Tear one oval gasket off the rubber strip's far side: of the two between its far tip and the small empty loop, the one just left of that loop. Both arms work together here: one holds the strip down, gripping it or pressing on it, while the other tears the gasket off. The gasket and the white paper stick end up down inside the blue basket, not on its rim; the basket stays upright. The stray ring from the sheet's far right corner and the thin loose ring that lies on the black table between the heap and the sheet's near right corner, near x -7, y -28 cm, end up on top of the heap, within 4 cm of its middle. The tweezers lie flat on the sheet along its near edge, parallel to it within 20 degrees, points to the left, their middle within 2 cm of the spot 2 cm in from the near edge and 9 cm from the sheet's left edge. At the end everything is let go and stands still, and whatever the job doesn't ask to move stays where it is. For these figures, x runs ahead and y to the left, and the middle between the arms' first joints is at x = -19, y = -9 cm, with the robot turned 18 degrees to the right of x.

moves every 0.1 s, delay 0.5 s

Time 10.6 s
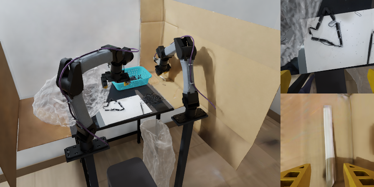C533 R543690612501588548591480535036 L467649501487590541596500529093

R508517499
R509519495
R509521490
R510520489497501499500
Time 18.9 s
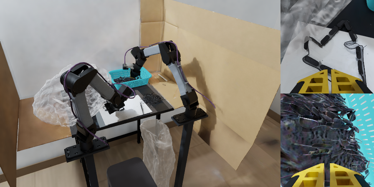C533 R485686601456586525505475597002 L458690509470561573583479552000

R587501518496558511505
R579497520499556511507
R572494519501553512505
R562499517503546510506
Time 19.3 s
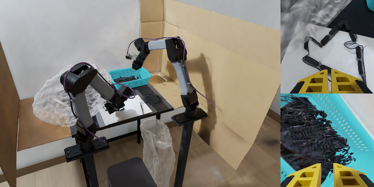C533 R493672600460584537539479590011 L458690509470561573583479552000

R556506513503541509500
R550518511504528506506
R546526510505518504500
R537527510506510503505
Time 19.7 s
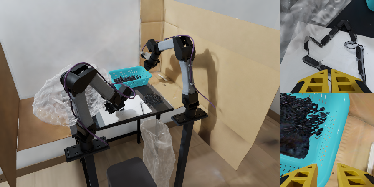C533 R519674602479587545581489558020 L458690509470561573583479552000

R529523512507506503500
R516514513508503503500
R510512511507501502500
R505509508506500501500
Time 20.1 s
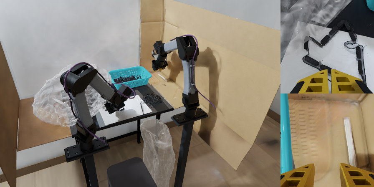C533 R535679605491587548596495527028 L458690509470561573583478551000

R503509505504500501500
R502508503
R503508502
R503509501
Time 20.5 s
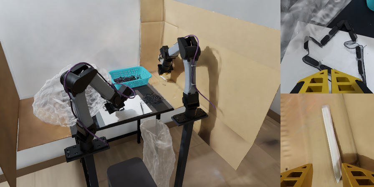C533 R545686606494586550598496520031 L458690509470561573583478551000

R504509501
R503508501
R502505502
R501503502
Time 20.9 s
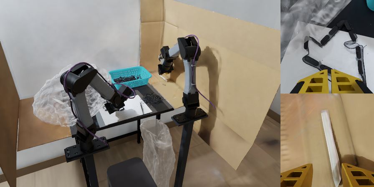C533 R545686607492585553598496520031 L458690509470561573583478551000

R500503500
R501503499
R501502499
hold
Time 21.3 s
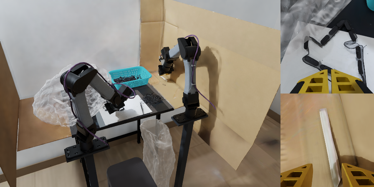C533 R546688607492584554598496520031 L458690509470561573583478551000

hold
hold
hold
R500506508500501500500
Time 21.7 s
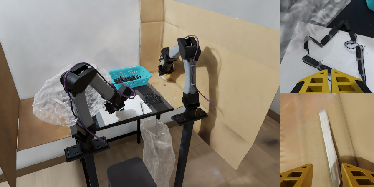C533 R546688608492584554598496519031 L458690509470561573583478551000

R501512518501502500500
R501515521
R499509524504502501500
R497495521506501502500
R495488519507501502500
R496489514505501501500
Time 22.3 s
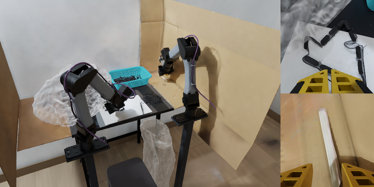C533 R546691608493584553598496519031 L458690509470561573583478551000

R497489512505501501500
R497493512505501501500
R497496511504501501500
R498501509503501501500
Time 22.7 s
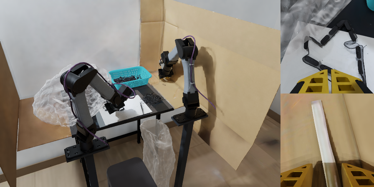C533 R547697610494586551598496518031 L458690509470561573583478551000

R498504506
R499506502
R500509498
R500509496
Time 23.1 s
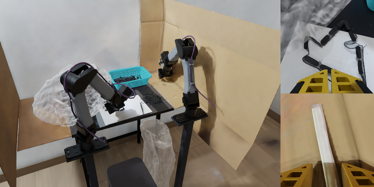C533 R547697612493584553598496518031 L458690509470561573583478551000

R501509494
R501509494
R501509493
R501509493
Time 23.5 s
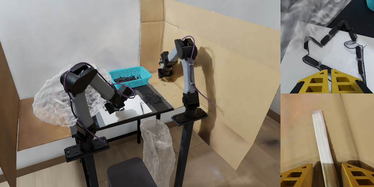C533 R546697614493583556598497518031 L458690509470561573583478551000

R501509493
R501509493
R501509493497501499500
R502509492497501499500
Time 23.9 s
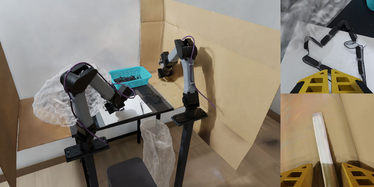C533 R546697614492582557598497518031 L458690509470561573583478551000

R503509493497501499500
R503509493496501498500
R503509492496500498500
R503509492496500498500
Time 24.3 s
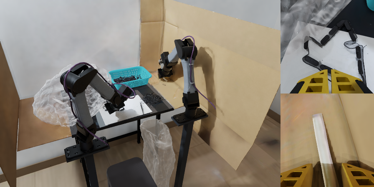C533 R546697614492581558598497518031 L458690509470561573583478551000

R504508492496500498468
R503508492496500498468
R504508493496500498486
R504508492496500497486
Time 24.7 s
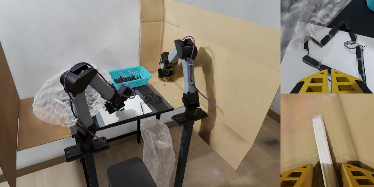C533 R546698615492581559598497517031 L458690509470561573583478551000

R504508492496500497486
R503508492496500497490
R504508493496500497490
R505508493496501497490
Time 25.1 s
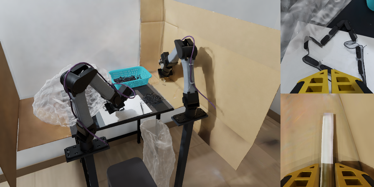C533 R546698614491581559598498517014 L458690509470561573583478551000

R504500494496501497490
R503493496496500497490
R499483496496500498490
R496472495497501498490
R494467496
R492463498
R492464500
R493467503503499501490
R493468505504499501490
R493468506505499502490
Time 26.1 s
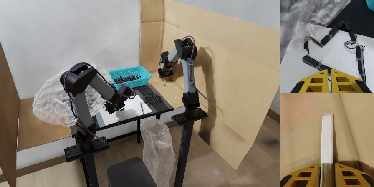C533 R546697613493583556599497517014 L458690509470561573583478551000

R493468507505499502490
R493468507506499502490
R492470509506499502490
R493473511507499502490
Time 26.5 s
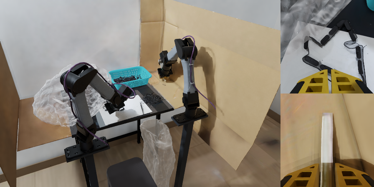C533 R546696611495585552599495516014 L458690509470561573583478551000

R495481511506500502490
R498491507504500501490
R500499503
R500500503
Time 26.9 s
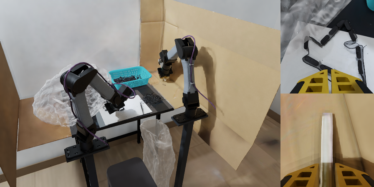C533 R546694610496586550598495517014 L458690509470561573583478551000

R500500503
R500500503
R500500503
R500501502
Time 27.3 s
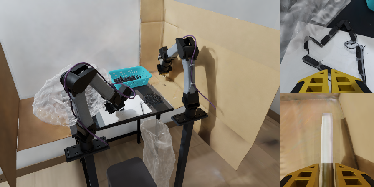C533 R544689612494584554598496517014 L458690509470561573583478551000

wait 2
R501503499
R501503498
R501504498
R501504498
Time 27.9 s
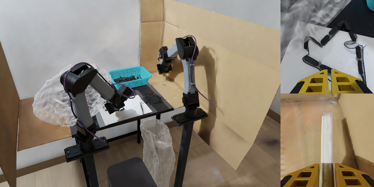C533 R544688613494583555598496517014 L458690509470561573583478551000

R496496496500495499490
R491489495500490499490
R479475491502479498490
R467461487503469498490
R447451483505457497490
R432447481506448497490
R418459479506442497490
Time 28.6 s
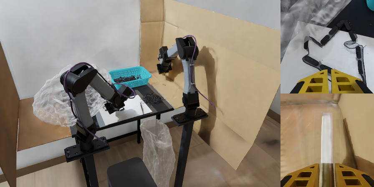C533 R544688613494583556598496518014 L458690509470561573583478551000

R411473474505440496490
R410489472504441495490
R410505472503442494490
R422523473501445492490
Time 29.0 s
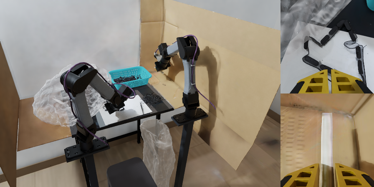C533 R535679611482580557590491542014 L458690509470561573583478551000

R434531474500448492490
R452543477498462494490
R462552479497474497490
R476557480495485498490
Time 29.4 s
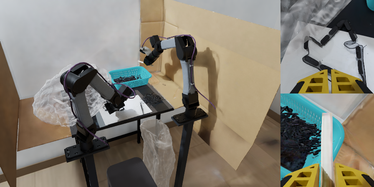C533 R509665608454575548555481581014 L458690509470561573583478551000

R482558486496490500490
R489550490496494501490
R491541494497495502490
R492527495497495502490
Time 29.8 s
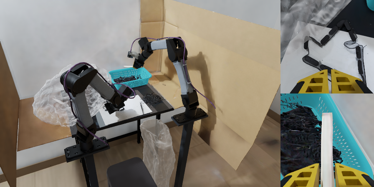C533 R489672605443577529514474596014 L458690509470561573583478551000

R492518495497495502490
R493516493497495502490
R494516492496496501490
R495517491495496501490
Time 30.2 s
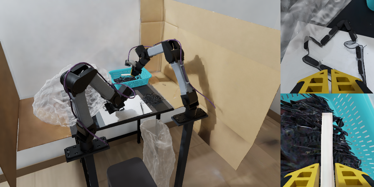C533 R485686601443579524507476597014 L458690509470561573583478551000

R496518490495496500490
R496516490495496500490
R498511492496497500490
R499505495
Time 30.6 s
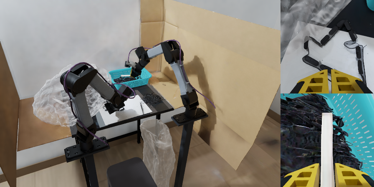C533 R484687602442578525507474596014 L458690509470561573583478551000

R500501498
hold
hold
hold
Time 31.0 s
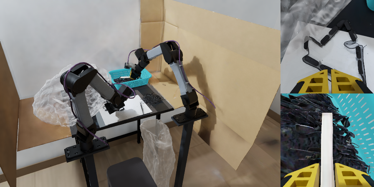C533 R483691601441578521505477597014 L458690509470561573583478551000

hold
hold
hold
hold
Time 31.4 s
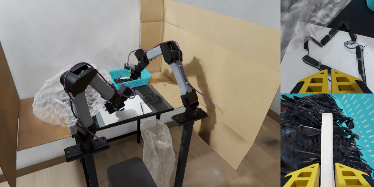C533 R483691600440578520504478598014 L458690509470561573583478551000

hold
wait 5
R500498501
R500498501501500500514 L498506509
R500498501501500500512 L497513517
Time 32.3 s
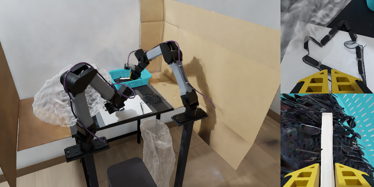C533 R483692600441578519503479598014 L458690509470561573583478551000

R499488498501500500510 L498519519
R498479495 L498523518
R495458486 L501515513
R491437478 L502508510
R484429458501507501500 L501504506
R479428442499515502500 L499506504
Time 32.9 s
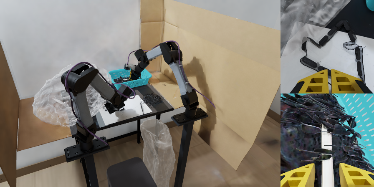C533 R483692600441578519503479598026 L458691511470561573583478552000

R478448427496522501500 L498507502
R482475419491527498500 L497508502
R486495421489531496500 L497507501
R488498427489534496500 L498505501
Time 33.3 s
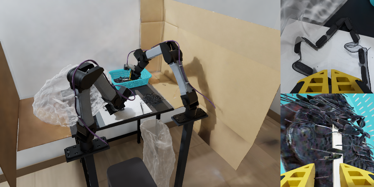C533 R482689594443581515502483598026 L458695514471561574583478551000

R490502434491535497500 L499505500
R491505439492536499500 L500507499
R496516453493535500500 L499510495
R500525465494534499500 L499512492
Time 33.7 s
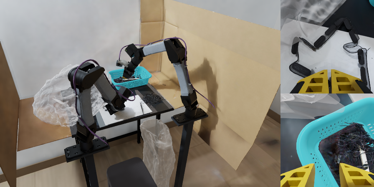C533 R472674569446582519513486598026 L458696515471561574583478551000

R503530481495530500500 L499512491
R502535489497526499500 L497512491496500502500
R503532495498520499500 L497512491495500502500
R499523498500516501500 L497511491495500502500
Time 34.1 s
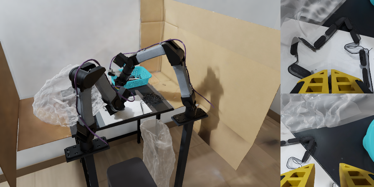C533 R464679543456588521534495594026 L458697515471560575583477551000

R498509502502511503500 L497511491495500502500
R498502505503508504500 L497511491495500502500
R499500505503506503500 L497511491495500502500
R500500505503505502500 L497511491495500502500
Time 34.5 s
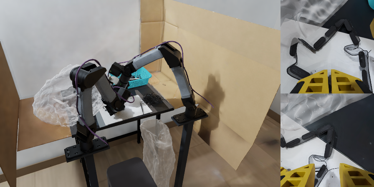C533 R464688533465591523554499584026 L458697516471558576583475550000

R500500505503504502500 L497511491495500502500
R500500504503504502500 L497511491495500502500
R500500504503503502500 L497511491495500502500
R500499502502502501500 L498511491495500502500
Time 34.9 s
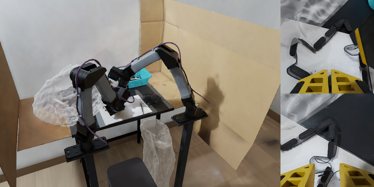C533 R463692532468591524561500579026 L458697516471558576583475550000

R499498501 L498511491495500502500
R499497500 L498511491495501502500
R499498500 L498511491495501501500
R500498500 L498511491495501501500
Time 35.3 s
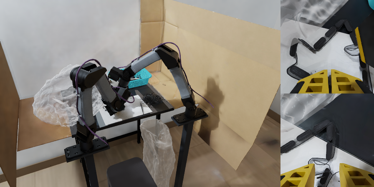C533 R464693533468591526563500578026 L458697516471558576582475551000

L498511491494501502500
L498511491494501502500
L498511491494501502500
L498510491494501501500
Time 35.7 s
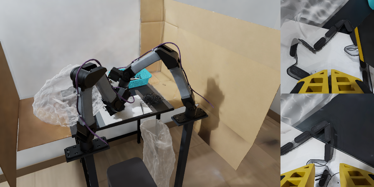C533 R463693533467590528564499577026 L458697516471558576582475551000

L498510491494501501500
R496504503500501500500 L498510491494501501500
R492509506500503500500 L498510491494501501500
R491513507500503500500 L498510491494501502500
R490516508500504500500 L498510491494501501500
R490510508501503501500 L498510491495501501500
R490503507501503502500 L498510491494501501500
R490499507501502503500 L498510491494501502500
R491499507501502503500 L498510491494501502500
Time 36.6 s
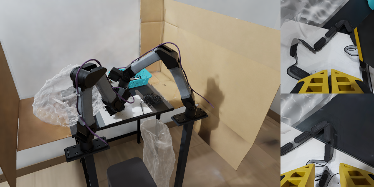C533 R463694533468590528565499576026 L458697516471557577582474551000

R492500506 L498510491494501501500
R493501506 L498510491494501501500
R494506505 L498510491494501502500
R495511505 L498510491494501502500
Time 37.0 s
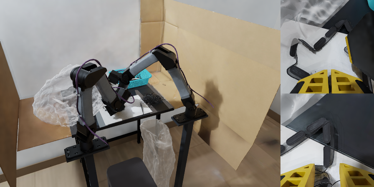C533 R463698534470591528566498575026 L458697516471557577582474551000

R496510504 L498510491494501502500
R497507504 L498510491494501502500
R499505504 L498510491494501501500
R500506503 L498510491494501501500
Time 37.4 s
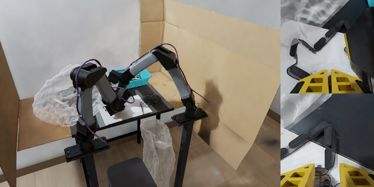C533 R462697534468590529566499575026 L458697516471557577582474551000

R501506503 L498510491494501502500
R501506503 L498510491494501502500
R501505503 L498510491494501502500
R501505501 L498510491494501501500
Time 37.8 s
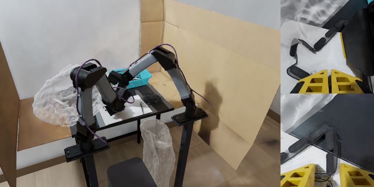C533 R461698534467590529566500575026 L458697516471557577582474551000

R501505500 L498510491494501502500
R501505500 L498510491494501502500
R502505500 L498510491494501502500
R502504500 L498510491494501501500
